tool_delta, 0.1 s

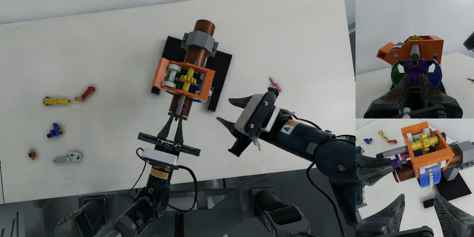R 117 439 27, -59 72 35, 56 6 83, 50. L -9 480 11, 26 8 96, 96 1 -26, 18. Camera 696, -1 100 2, 100 1 0

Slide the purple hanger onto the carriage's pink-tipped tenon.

R500500500500500500499 L506502501499501499482
